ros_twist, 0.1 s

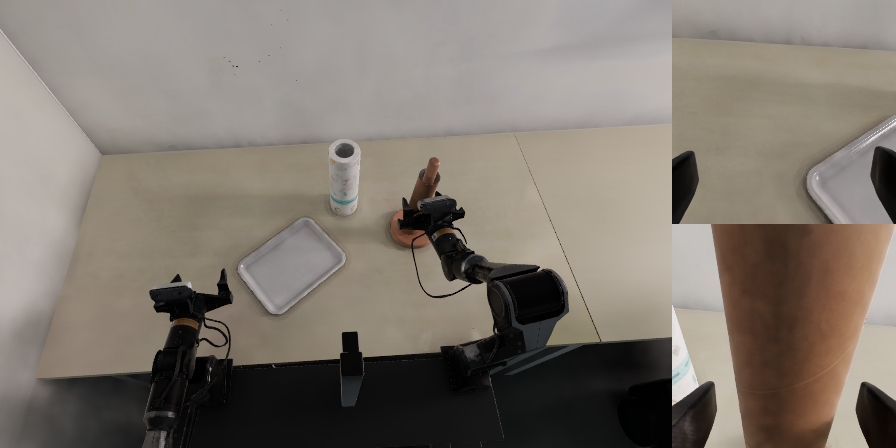R 383 -238 172, 95 14 -29, 15 -99 -1, 82. L 200 299 179, 92 2 -39, 4 -100 6, 100. Camera -148 -4 1003, 50 -1 -87, -6 -100 -2

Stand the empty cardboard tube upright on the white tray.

right_twist: {linear: {x: -0.006, y: 0.001, z: 0.003}, angular: {x: 0.00, y: 0.00, z: 0.00}}
right_gripper: {position: 0.074}
left_twist: {linear: {x: 0.000, y: 0.000, z: 0.000}, angular: {x: 0.00, y: 0.00, z: 0.00}}
left_gripper: {position: 0.100}
